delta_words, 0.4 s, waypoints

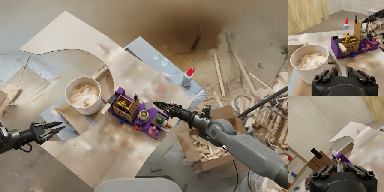R 65 959 435, -83 24 51, 53 65 55, 17. L -336 926 316, 67 55 50, 59 0 -80, 22. Camera 1113, 1 90 44, 100 -1 0

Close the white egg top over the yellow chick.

R left 17 down 4 away 9 tipaway 0 close 1 L right 0 tipaway 0 close 1
